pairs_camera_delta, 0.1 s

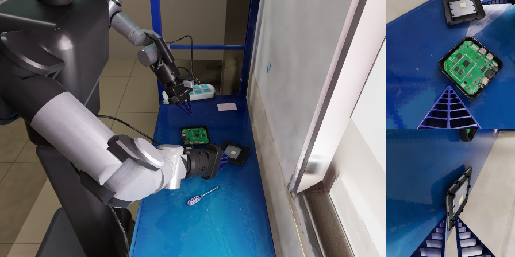R 121 112 1052, 60 2 80, 25 -96 -16, 15. L -8 -57 1189, 52 83 20, -60 52 -61, 0. Camera 786, 0 -76 -65

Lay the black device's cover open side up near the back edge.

R: position x=-2 y=+0 z=-1 rotation rx=+0.1 ry=+0.0 rz=+0.0 grip=+1 | L: position x=+0 y=+0 z=+0 rotation rx=+0.0 ry=-0.1 rz=+0.0
